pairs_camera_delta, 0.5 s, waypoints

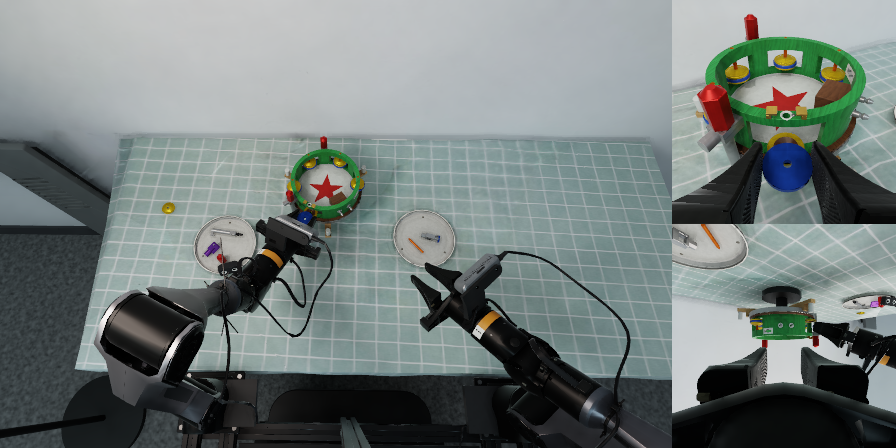R 165 96 699, -58 -49 64, -77 58 -25, 30. L -69 -12 816, 43 -61 67, 89 42 -18, 34. Camera 851, 0 -39 -92

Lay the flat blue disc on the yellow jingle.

R: position x=+0 y=+0 z=+0 rotation rx=-0.1 ry=-0.2 rz=+0.3 grip=+1 | L: position x=+6 y=-13 z=+10 rotation rx=-1.0 ry=-0.7 rz=-0.5 grip=-33
